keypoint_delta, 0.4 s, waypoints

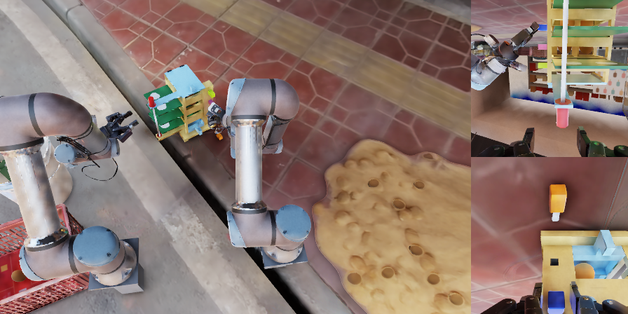R -23 1289 1025, -42 65 63, -83 0 -55, 34. L -359 1119 862, 80 -25 55, -57 0 82, 52. Camera 1546, 5 85 52, 100 -6 0

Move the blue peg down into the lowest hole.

R489499515503497503496498498 L499499500503502496498500503
